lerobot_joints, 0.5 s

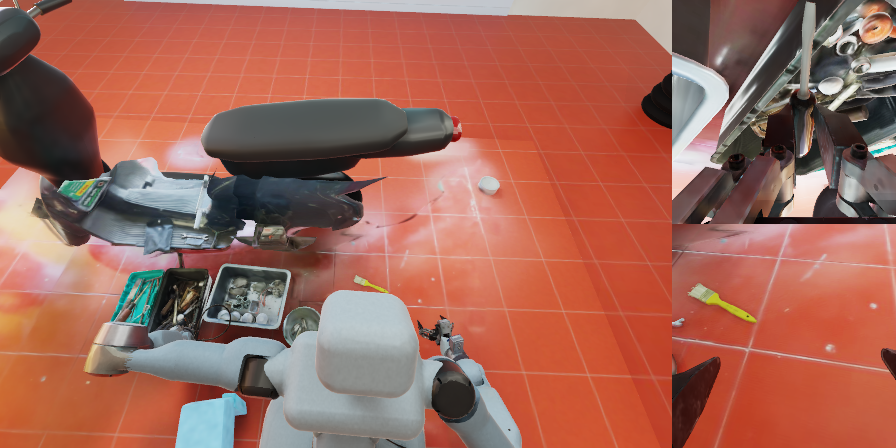R joints -120 49 42 113 33 -2 -8, 303 -334 233, 78 22 -58, 27 -96 0, 101. L joints 63 6 46 -90 56 20 7, 205 696 173, 42 35 -84, -59 81 5, 14. Camera -81 41 1512, 54 4 -84, 7 -100 1
{"right_j1.pos": -119.9, "right_j2.pos": 49.4, "right_j3.pos": 42.5, "right_j4.pos": 113.2, "right_j5.pos": 32.5, "right_j6.pos": -2.4, "right_j7.pos": -7.5, "right_grip.pos": 100, "left_j1.pos": 63.2, "left_j2.pos": 5.7, "left_j3.pos": 46.4, "left_j4.pos": -89.7, "left_j5.pos": 55.8, "left_j6.pos": 19.5, "left_j7.pos": 6.6, "left_grip.pos": 14}

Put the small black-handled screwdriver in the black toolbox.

{"right_j1.pos": -119.9, "right_j2.pos": 49.4, "right_j3.pos": 42.5, "right_j4.pos": 113.2, "right_j5.pos": 32.5, "right_j6.pos": -2.4, "right_j7.pos": -7.5, "right_grip.pos": 100, "left_j1.pos": 61.7, "left_j2.pos": 0.2, "left_j3.pos": 42.2, "left_j4.pos": -68.7, "left_j5.pos": 73.9, "left_j6.pos": 3.0, "left_j7.pos": -5.6, "left_grip.pos": 0}
